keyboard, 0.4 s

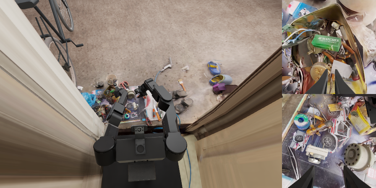R -30 1255 685, -59 78 -21, -44 -10 89, 41. L -254 1333 756, -46 80 38, 78 17 60, 11. Camera 1438, 0 87 49, 100 0 0

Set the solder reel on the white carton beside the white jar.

R> a20 f19 s27 i2 e1 l5 z27 L> a3 r42 w3 i2 q1 l1
